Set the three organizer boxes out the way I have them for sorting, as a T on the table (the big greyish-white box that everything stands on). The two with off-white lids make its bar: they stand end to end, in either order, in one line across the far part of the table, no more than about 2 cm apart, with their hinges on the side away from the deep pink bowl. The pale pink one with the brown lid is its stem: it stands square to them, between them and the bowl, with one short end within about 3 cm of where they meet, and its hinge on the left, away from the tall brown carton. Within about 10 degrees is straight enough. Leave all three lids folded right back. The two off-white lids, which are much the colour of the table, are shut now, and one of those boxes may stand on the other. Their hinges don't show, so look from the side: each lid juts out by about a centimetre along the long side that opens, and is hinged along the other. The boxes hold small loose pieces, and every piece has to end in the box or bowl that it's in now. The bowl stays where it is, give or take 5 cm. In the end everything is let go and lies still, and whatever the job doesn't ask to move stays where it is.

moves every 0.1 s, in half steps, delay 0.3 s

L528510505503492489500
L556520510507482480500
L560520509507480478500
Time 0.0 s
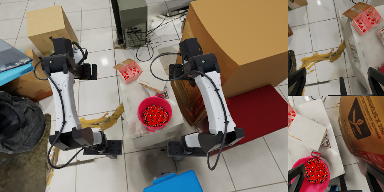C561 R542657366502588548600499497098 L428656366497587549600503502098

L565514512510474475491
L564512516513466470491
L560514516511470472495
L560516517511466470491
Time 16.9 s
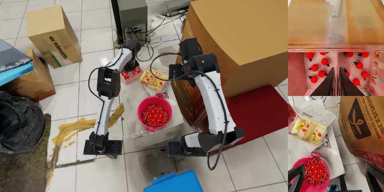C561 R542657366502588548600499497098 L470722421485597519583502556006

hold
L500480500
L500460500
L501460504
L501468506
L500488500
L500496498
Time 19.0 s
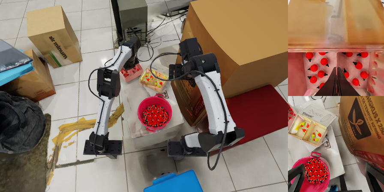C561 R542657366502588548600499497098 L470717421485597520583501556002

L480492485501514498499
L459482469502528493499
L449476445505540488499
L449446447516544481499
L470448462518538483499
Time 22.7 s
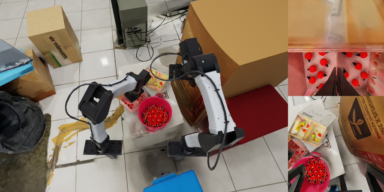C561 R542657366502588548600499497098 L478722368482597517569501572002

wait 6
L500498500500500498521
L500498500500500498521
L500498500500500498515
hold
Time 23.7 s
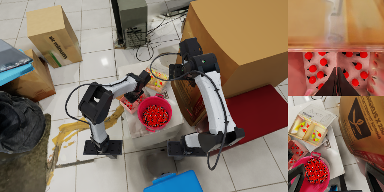C561 R542657366502588548600499497098 L477722367480597517569502573005

hold
hold
L504482499
L505464497
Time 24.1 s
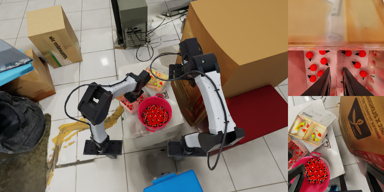C561 R542657366502588548600499497098 L477721367481597517569501573022

L509438496
L516416498
L529412507501516496500
L536418513495532497500
L540436519491546498500
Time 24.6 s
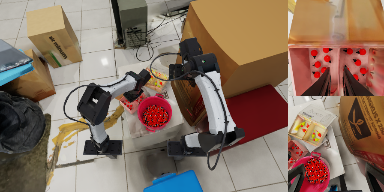C561 R542657366502588548600499497098 L477717367480597516569502573022

L545452521489554499500
L544470520488560501500
L547478523486562502500
L550478526488564501505
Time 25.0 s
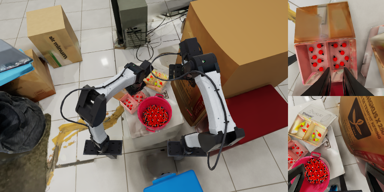C561 R542657366502588548600499497098 L482702371485597521577498564022

L553474530492564500505
L554476532494564500500
L554478534494564500500
L558482539496566499500
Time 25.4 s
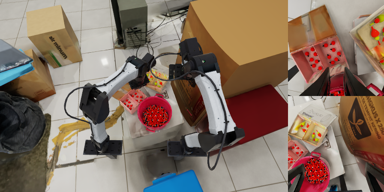C561 R542657366502588548600499497098 L488696375491597521591500540025

L558488541496566501500
L559496545498564500500
L562502548498564500500
L560512549500562500500
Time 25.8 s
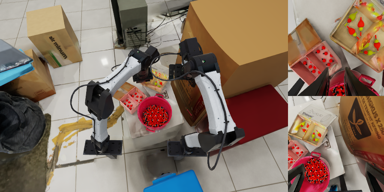C561 R542657366502588548600499497098 L494691381497597523599500512026

L555518546500556498500
L547520537500548498500
L543522532500540498500
L538522527501534498500
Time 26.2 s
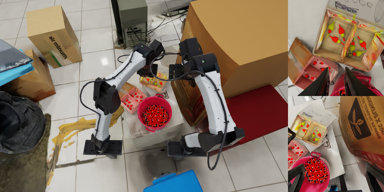C561 R542657366502588548600499497098 L502690387503597523599501484026

L536524526501528496500
L531522525501524496500
L534520528502520493500
L535518530504518493500
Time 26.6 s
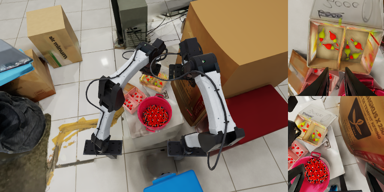C561 R542657366502588548600499497098 L506692390505597522594503467026

L535518530504518493500
L533516531504516493500
L530514527504512493500
L526512522504508491500
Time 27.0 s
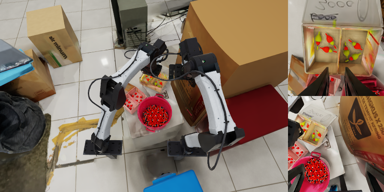C561 R542657366502588548600499497098 L507694391506598521591503459026

L524510521504506491500
L523510519502504491500
L521512517502504493500
L517510516502502493500
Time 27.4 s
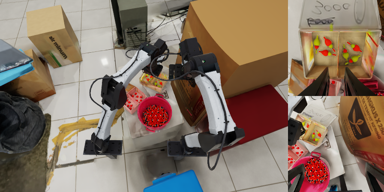C561 R542657366502588548600499497098 L509694392507597521589503455026

L512506513
L506502509
L501500504
hold
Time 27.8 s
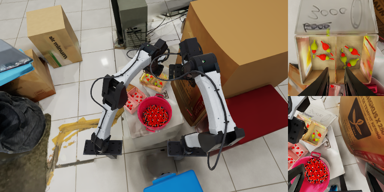C561 R542657366502588548600499497098 L511696394510597522589501454026

hold
hold
hold
L499522504499502502500
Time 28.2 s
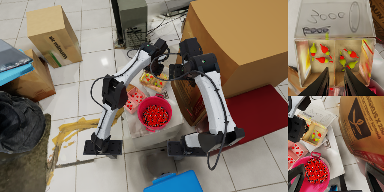C561 R542657366502588548600499497098 L512696395511597523588501453026

L501538510
L501550512
L501554510
L502538508
L503528505
L503524503
L502526501
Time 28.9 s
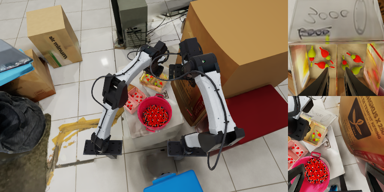C561 R542657366502588548600499497098 L511702397510597522588501453026

L500524502
L502522501
L500526500
L500524498
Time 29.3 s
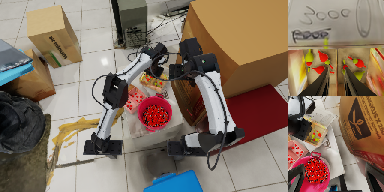C561 R542657366502588548600499497098 L512705397511597522588501453026

L500518498
L500514498
L497512497
L497512495
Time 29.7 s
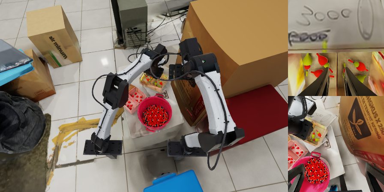C561 R542657366502588548600499497098 L512707398511597523588501453026

L497512495
L497510495
L497508497
L497506497
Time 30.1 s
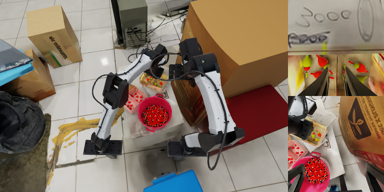C561 R542657366502588548600499497098 L512707398511597523588501453026

L498504499
hold
hold
hold
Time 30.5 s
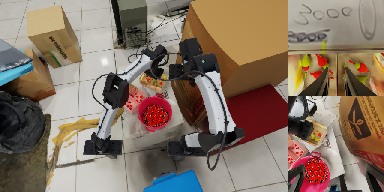C561 R542657366502588548600499497098 L512708398511597522588501453026

L500500500500502500474
L500500500500502500474
L500500500500502500491
hold
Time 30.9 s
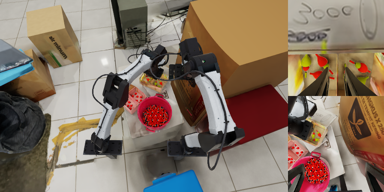C561 R542657366502588548600499497098 L512709398511597522588501453018

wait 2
L500480500
L500460500
L500460500
L502462500
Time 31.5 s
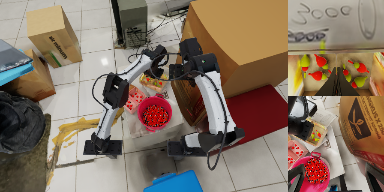C561 R542657366502588548600499497098 L512709398511597522588501452002

L500472500
L502476500
L503476503
L505474505505498497499
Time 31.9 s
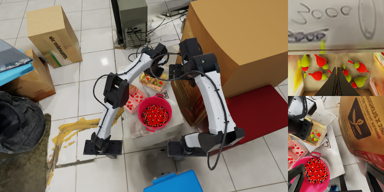C561 R542657366502588548600499497098 L512707397510597520587501452002

L505476505505498497499
L505480503
L502488501
L500490500
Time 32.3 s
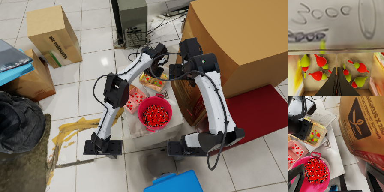C561 R542657366502588548600499497098 L512706397510597520587501451002

L502490500
L502492500
L502492501
L500492502
L500492502
L500492500
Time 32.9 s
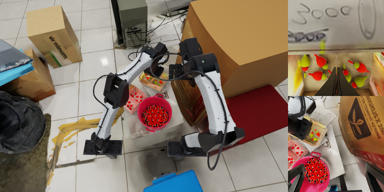C561 R542657366502588548600499497098 L512705398510597521588501452002

L500494500
L498494500
L498494500
L500494500
L500494500
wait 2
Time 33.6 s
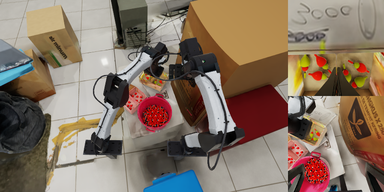C561 R542657366502588548600499497098 L512705398510597521588501452002

hold
hold
hold
L468478521500486498499
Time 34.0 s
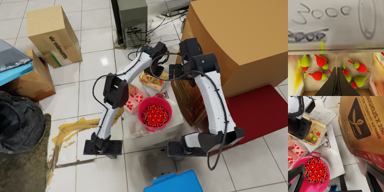C561 R542657366502588548600499497098 L512704398511597522588501452002

L436454541500470498499
L415454555499462496499
L405476557498460499499
L408516544490464502499
L441532519487476505499
L449532526490478502499
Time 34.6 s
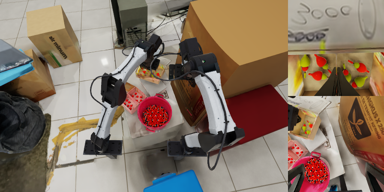C561 R542657366502588548600499497098 L504694405512595528593499464002

L445538535490476502499
L431544545490472501499
L444548537490478502499
L439554536488476503499
